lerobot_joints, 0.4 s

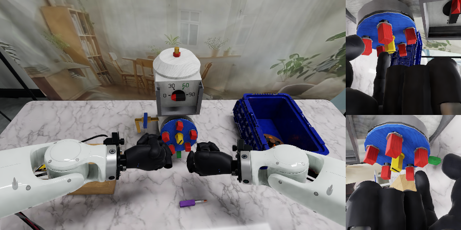R joints -45 -34 11 -94 -122 3 -32, 453 -95 127, 65 12 -75, -3 -98 -17, 29, tips -17 -138 197, -6 -169 191, -30 -138 95, -13 -136 83, 2 -128 80. L joints 31 -38 3 -101 118 5 20, 456 37 170, 76 -9 -65, 3 -99 17, 29, tips -34 149 186, -23 175 182, -29 139 86, -18 136 76, 1 130 70. Camera 166 -11 624, 68 0 -73, 0 -100 0
{"right_j1.pos": -45.2, "right_j2.pos": -34.3, "right_j3.pos": 11.1, "right_j4.pos": -93.9, "right_j5.pos": -122.0, "right_j6.pos": 3.4, "right_j7.pos": -32.5, "right_grip.pos": 32, "right_thumb_x.pos": -17.0, "right_thumb_y.pos": -137.6, "right_thumb_z.pos": 197.4, "right_index_x.pos": -5.7, "right_index_y.pos": -169.3, "right_index_z.pos": 191.4, "right_middle_x.pos": -29.7, "right_middle_y.pos": -137.6, "right_middle_z.pos": 94.6, "right_ring_x.pos": -13.3, "right_ring_y.pos": -136.4, "right_ring_z.pos": 82.5, "right_little_x.pos": 1.9, "right_little_y.pos": -128.4, "right_little_z.pos": 80.2, "left_j1.pos": 31.4, "left_j2.pos": -37.6, "left_j3.pos": 3.2, "left_j4.pos": -101.2, "left_j5.pos": 117.5, "left_j6.pos": 5.4, "left_j7.pos": 20.3, "left_grip.pos": 30, "left_thumb_x.pos": -34.2, "left_thumb_y.pos": 148.6, "left_thumb_z.pos": 186.0, "left_index_x.pos": -23.1, "left_index_y.pos": 175.4, "left_index_z.pos": 182.0, "left_middle_x.pos": -29.0, "left_middle_y.pos": 139.1, "left_middle_z.pos": 85.7, "left_ring_x.pos": -17.9, "left_ring_y.pos": 136.1, "left_ring_z.pos": 75.8, "left_little_x.pos": 1.1, "left_little_y.pos": 130.4, "left_little_z.pos": 69.7}

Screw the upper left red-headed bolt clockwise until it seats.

{"right_j1.pos": -43.7, "right_j2.pos": -21.9, "right_j3.pos": 13.8, "right_j4.pos": -94.3, "right_j5.pos": -117.6, "right_j6.pos": 7.8, "right_j7.pos": -44.4, "right_grip.pos": 37, "right_thumb_x.pos": -16.3, "right_thumb_y.pos": -138.1, "right_thumb_z.pos": 197.2, "right_index_x.pos": -5.7, "right_index_y.pos": -169.3, "right_index_z.pos": 191.4, "right_middle_x.pos": -29.8, "right_middle_y.pos": -137.6, "right_middle_z.pos": 94.6, "right_ring_x.pos": -13.3, "right_ring_y.pos": -136.5, "right_ring_z.pos": 82.5, "right_little_x.pos": 1.8, "right_little_y.pos": -128.5, "right_little_z.pos": 80.1, "left_j1.pos": 38.1, "left_j2.pos": -45.1, "left_j3.pos": 0.8, "left_j4.pos": -87.2, "left_j5.pos": 114.7, "left_j6.pos": 23.6, "left_j7.pos": 28.7, "left_grip.pos": 33, "left_thumb_x.pos": -33.8, "left_thumb_y.pos": 148.8, "left_thumb_z.pos": 185.9, "left_index_x.pos": -22.9, "left_index_y.pos": 175.1, "left_index_z.pos": 181.9, "left_middle_x.pos": -29.0, "left_middle_y.pos": 139.1, "left_middle_z.pos": 85.6, "left_ring_x.pos": -18.0, "left_ring_y.pos": 136.1, "left_ring_z.pos": 75.8, "left_little_x.pos": 1.0, "left_little_y.pos": 130.5, "left_little_z.pos": 69.6}
